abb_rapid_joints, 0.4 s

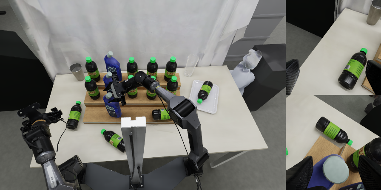R joints 35 119 -102 57 56 -112, 334 129 250, -5 83 -55, 85 32 41, 61. L joints 32 42 -38 -4 37 4, 212 417 293, 68 41 -61, 49 -87 -3, 90. Camera -159 -22 976, 56 -4 -83, -6 -100 0
T_ROB_R: MoveAbsJ [34.7,118.7,-102.0,56.7,55.9,-112.0], vmax, fine, tool0;
T_ROB_R: g_MoveTo 61.3;
T_ROB_L: MoveAbsJ [32.5,42.4,-37.6,-3.8,37.4,4.5], vmax, fine, tool0;
T_ROB_L: g_MoveTo 89.7;

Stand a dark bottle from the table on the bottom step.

T_ROB_R: MoveAbsJ [34.8,119.2,-103.1,56.8,57.2,-111.5], vmax, fine, tool0;
T_ROB_R: g_MoveTo 61.5;
T_ROB_L: g_MoveTo 89.4;
